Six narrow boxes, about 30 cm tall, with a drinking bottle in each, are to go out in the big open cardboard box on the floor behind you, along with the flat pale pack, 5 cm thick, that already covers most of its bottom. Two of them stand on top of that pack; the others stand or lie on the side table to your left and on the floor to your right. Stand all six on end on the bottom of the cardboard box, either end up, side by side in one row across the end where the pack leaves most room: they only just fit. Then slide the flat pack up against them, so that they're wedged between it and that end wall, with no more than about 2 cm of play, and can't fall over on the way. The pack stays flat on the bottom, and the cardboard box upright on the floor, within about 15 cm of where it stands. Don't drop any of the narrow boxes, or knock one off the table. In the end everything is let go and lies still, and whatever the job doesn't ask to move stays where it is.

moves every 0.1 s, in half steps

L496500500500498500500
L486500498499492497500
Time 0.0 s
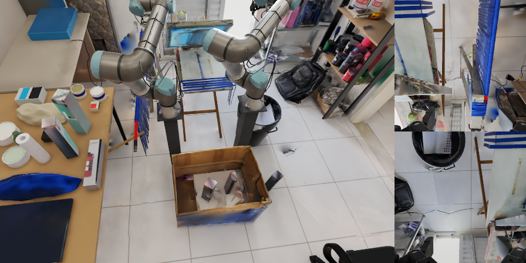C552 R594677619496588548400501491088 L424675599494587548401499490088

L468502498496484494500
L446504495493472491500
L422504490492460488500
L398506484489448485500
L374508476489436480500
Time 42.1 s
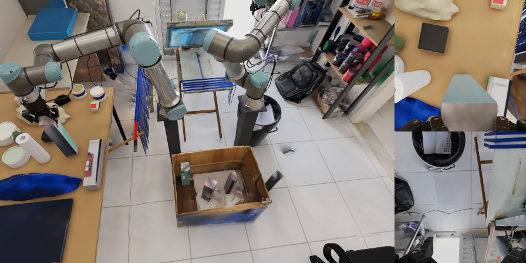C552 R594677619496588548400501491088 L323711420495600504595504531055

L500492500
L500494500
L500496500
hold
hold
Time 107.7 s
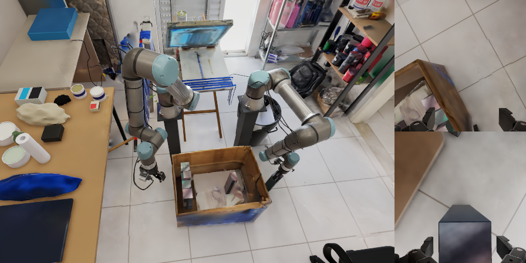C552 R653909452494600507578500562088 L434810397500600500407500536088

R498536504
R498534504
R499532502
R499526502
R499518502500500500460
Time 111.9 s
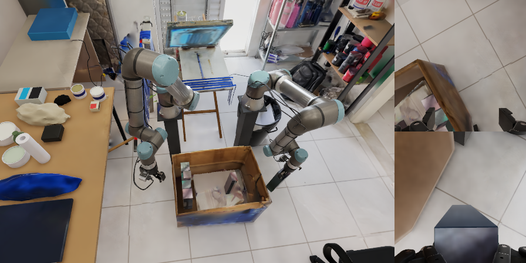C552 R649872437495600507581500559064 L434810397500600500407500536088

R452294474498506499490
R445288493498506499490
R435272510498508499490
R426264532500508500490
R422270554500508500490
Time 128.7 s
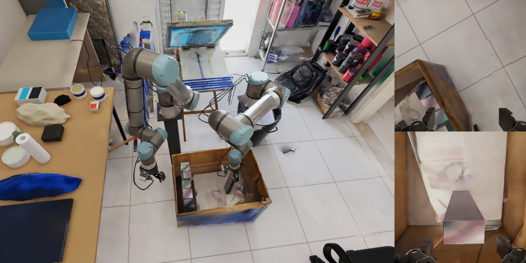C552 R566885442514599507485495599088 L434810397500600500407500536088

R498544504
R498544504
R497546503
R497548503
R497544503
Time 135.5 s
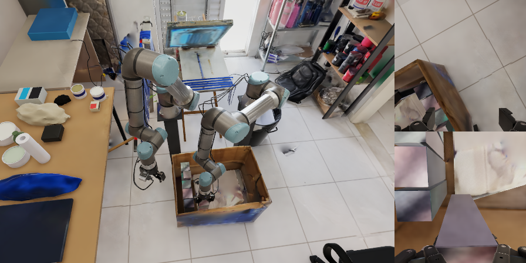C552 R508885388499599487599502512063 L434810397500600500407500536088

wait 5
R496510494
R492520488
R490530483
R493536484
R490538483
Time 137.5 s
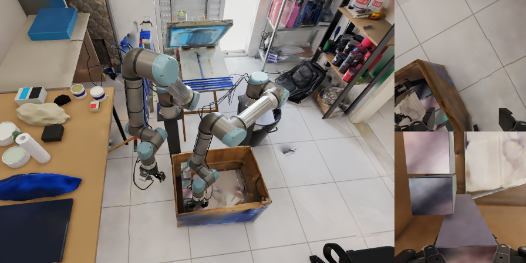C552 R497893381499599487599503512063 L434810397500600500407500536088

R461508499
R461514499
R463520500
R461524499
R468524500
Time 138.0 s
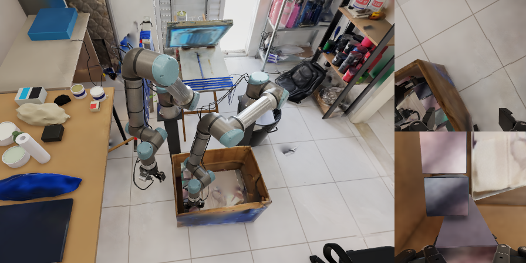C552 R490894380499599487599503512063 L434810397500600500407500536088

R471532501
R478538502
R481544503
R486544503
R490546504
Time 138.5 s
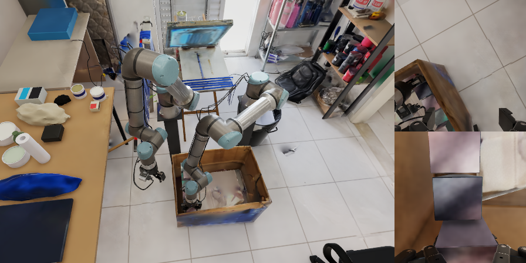C552 R486899380499599487599503512063 L434810397500600500407500536088

R490548503
R492550503
R492548503
R494546504
R494546504
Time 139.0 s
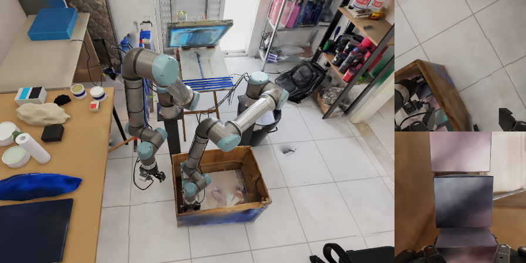C552 R485905380499599487599503512063 L434810397500600500407500536088

R498540506
R500536504
R502526505500500500525
R503518503500500500525
R503514503500500500525
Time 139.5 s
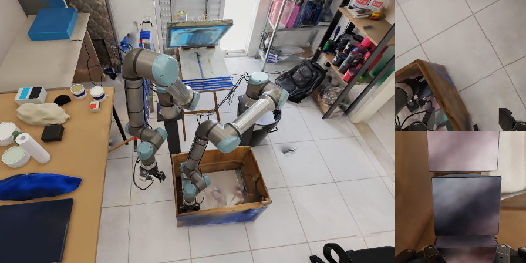C552 R484909380499599487599503512064 L434810397500600500407500536088

R503510503500500500525
R503508503500500500522
R505508504
R505506504
R503504503
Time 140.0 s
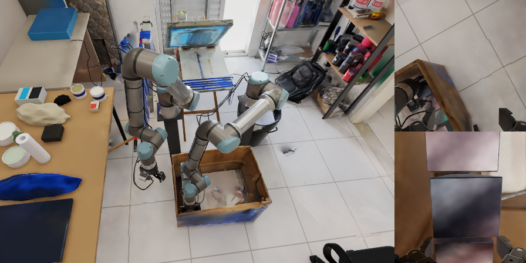C552 R484910380499599487599503512088 L434810397500600500407500536088

hold
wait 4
R501486498
R501474498
R502462496
R498460495
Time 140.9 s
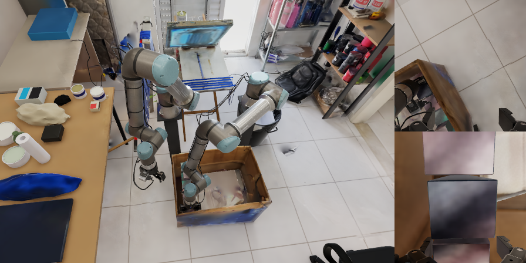C552 R485909381499599487599502512088 L434810397500600500407500536088

R500458494
R502454494
R502452494
R502456494
R507458499
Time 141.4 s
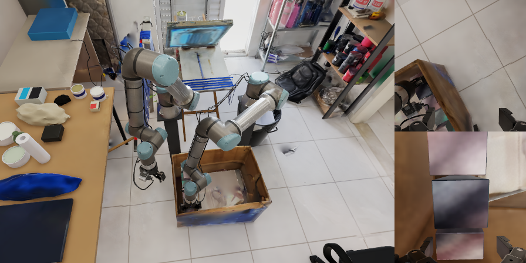C552 R486903381499599487599502512088 L434810397500600500407500536088

R510458502
R515456506
R513462505
R509472504
R504480502
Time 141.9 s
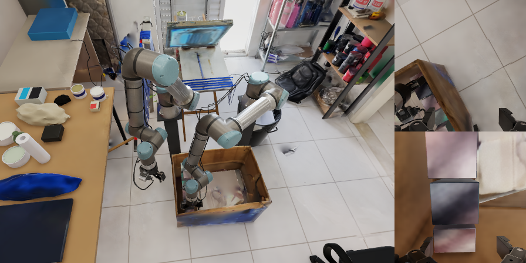C552 R488898382499599487599502512088 L434810397500600500407500536088

R501488498
R499492497
R499494497
R499496497
hold
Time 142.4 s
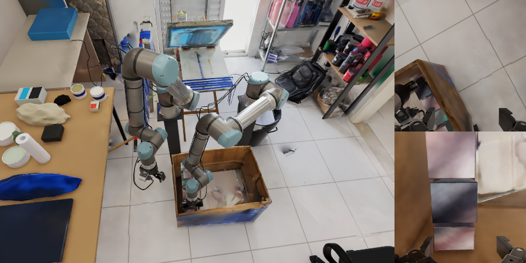C552 R488897382499599487599503512088 L434810397500600500407500536088

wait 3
R507502503501504498500
R527504513502514494500
R556504527505528489500
R587504542505542483500
R612500553507556477500
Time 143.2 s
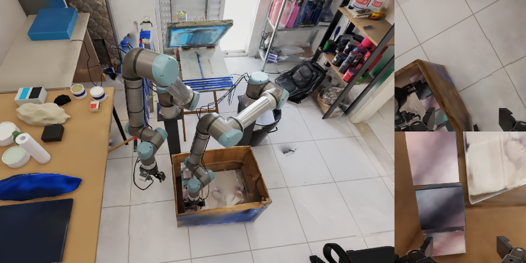C552 R493897385501599488600499502088 L434810397500600500407500536088

R629496564508564475500
R633494565510566476500
R623490563511560479500
R598492551509548482500
R566492534507532488500
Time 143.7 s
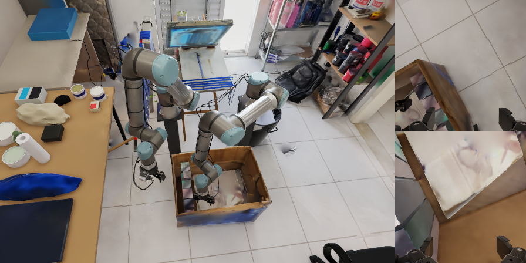C552 R511896393510599491595488471088 L434810397500600500407500536088

R539496520503520493500
R521498511502510496500
R511498505
R506500502
hold
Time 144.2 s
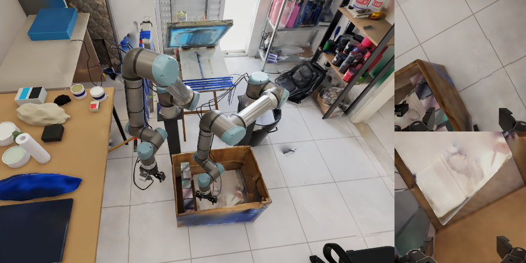C552 R515896395511599492593487465088 L434810397500600500407500536088

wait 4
R504504502501502498500
R519520506502508496500
R545544512505516493500
R575576522508526490500
R607606535512538486500
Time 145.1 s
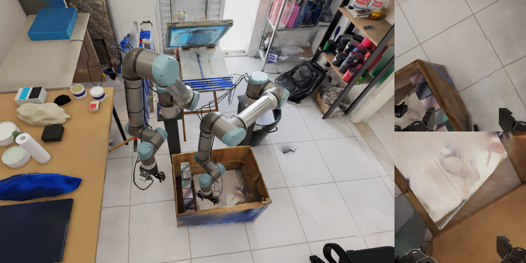C552 R519900396513599492590485459088 L434810397500600500407500536088

R636632549516548483500
R662652564519558480500
R685666580524564478500
R648630567520550482500
R659634580525554482500
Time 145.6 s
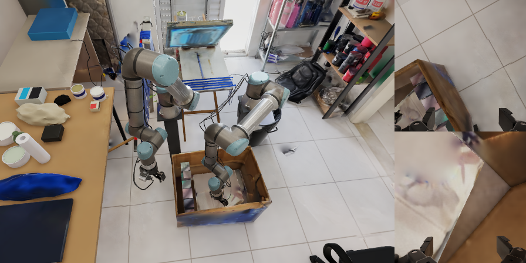C552 R542921405521598497574482435088 L434810397500600500407500536088

R670638596527556483500
R689648614531564482500
R653618597525550486500
R659616608528552485500
R660610617529552488500
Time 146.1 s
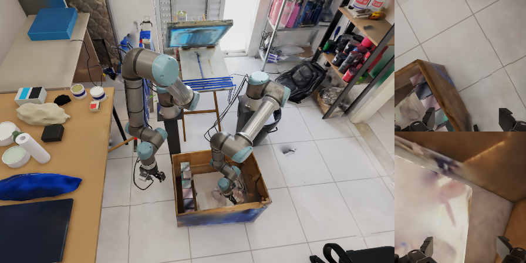C552 R566940419529596503551487415088 L434810397500600500407500536088

R667610626531554487500
R664604632532554489500
R649592626532550491500
R624576609526542494500
R593556585521530496500
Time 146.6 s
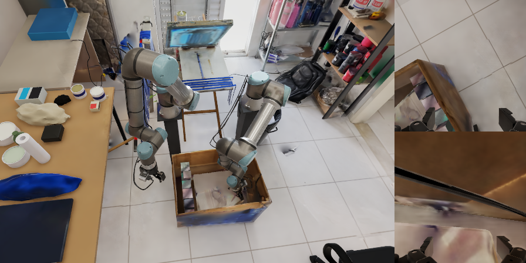C552 R588954437536593509526499403088 L434810397500600500407500536088

R561536557514520497500
R535520536508512497500
R520512521505506498500
R511506511
R506504507
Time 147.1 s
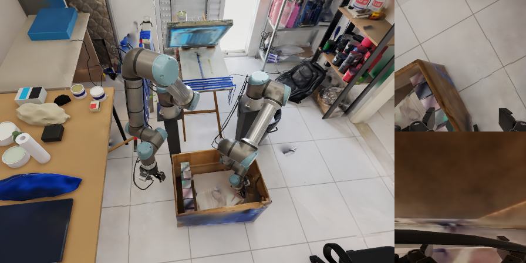C552 R594957442538592511520503402088 L434810397500600500407500536088

R504502506
R502502505
R503502503
hold
hold
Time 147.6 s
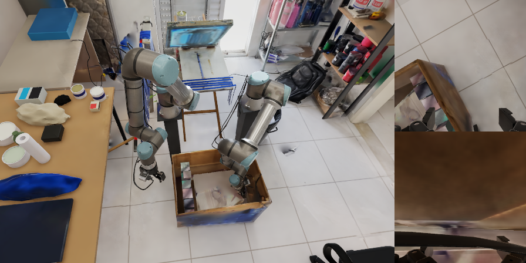C552 R594958443538592511520504402088 L434810397500600500407500536088

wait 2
R504510500
R511520500
R518528503
R518530503
R518534503
R516538502
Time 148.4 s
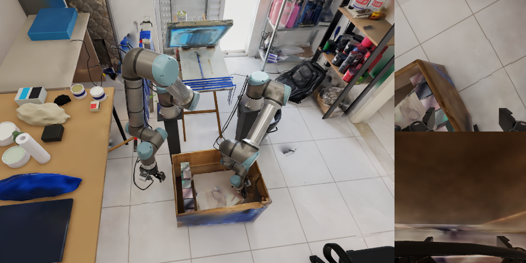C552 R597962443538592511520504402088 L434810397500600500407500536088

R514536502
R510540502
R507542503
R504534502
R502528501
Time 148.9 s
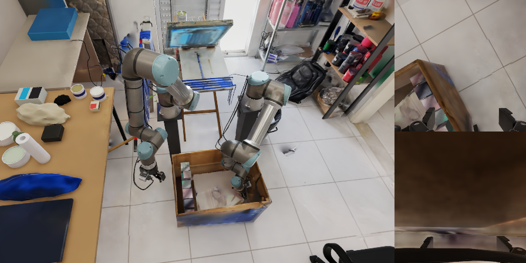C552 R598967443538592511520504402088 L434810397500600500407500536088

R502522501
R494512500
R490506498
R482500497499500502500
R476498496
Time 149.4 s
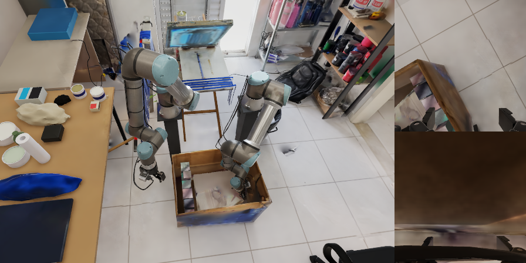C552 R597969443538592511520504402088 L434810397500600500407500536088

R467496495498500506500
R462496493497500507500
R457496489496500509500
R455494488498500510500
R455494488498500510500
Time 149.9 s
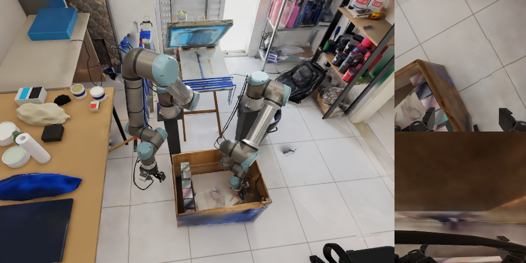C552 R593969443535593510519504402088 L434810397500600500407500536088

R453494487498500510500
R453494487498500510500
R453494487496500509500
R453492487497498507500
R453492487497498507500
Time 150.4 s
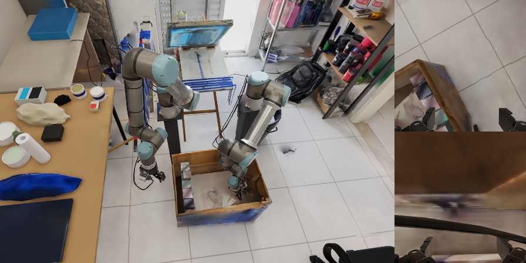C552 R587968442531595510519504402088 L434810397500600500407500536088

R453492487499498508500
R451492487498500510500
R450492486498500510500
R448492485495500511500
R448492485495500511500
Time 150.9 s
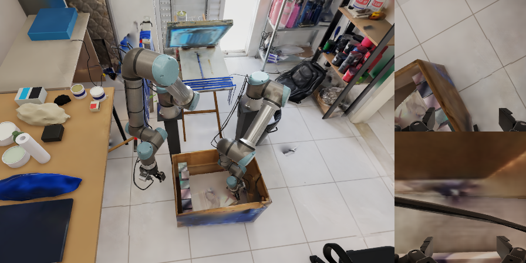C552 R581968441527596509520504402088 L434810397500600500407500536088

R448492485495500511500
R448490485498500510500
R450490484498500510500
R459492485499500508500
R464490487497500507500
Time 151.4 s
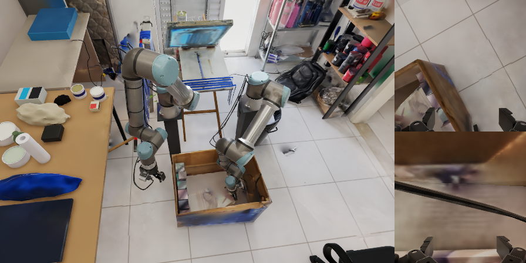C552 R575967440523597509520504402088 L434810397500600500407500536088

R468490489498500506500
R472484489
R476480490
R482474491
R489470491
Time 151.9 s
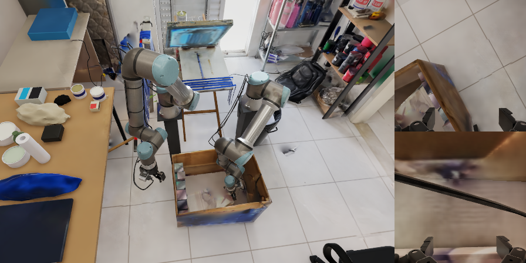C552 R573965440522597508519504402088 L434810397500600500407500536088

R495466491
R500462494
R506462496
R506460496
R504468495
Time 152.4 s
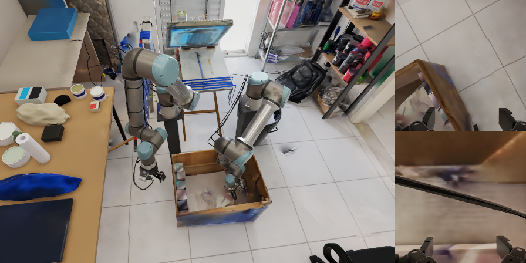C552 R573960439521597508519504402088 L434810397500600500407500536088

R502476496
R500486496
R498492495
R498494495
R497496497
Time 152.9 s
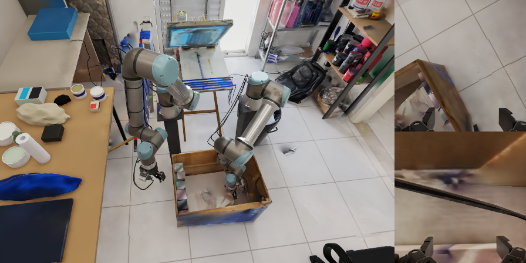C552 R573958439521597508519504402088 L434810397500600500407500536088

R497498497
R497498497
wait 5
R496494498
R486472488500498504500
R468438474499498508500
